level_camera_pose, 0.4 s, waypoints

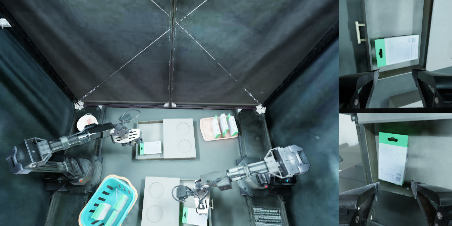R 161 1032 18, 0 93 -38, 5 38 92, 49. L -154 1006 322, 42 91 3, 91 -42 3, 49. Camera 1138, 1 90 45, 100 -1 0
R540758254500593462505538592049 L461752330542591503591458503049

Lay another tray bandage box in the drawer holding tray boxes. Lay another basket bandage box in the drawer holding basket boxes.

R545757271499594467486533593050 L459747320539592503592461498050
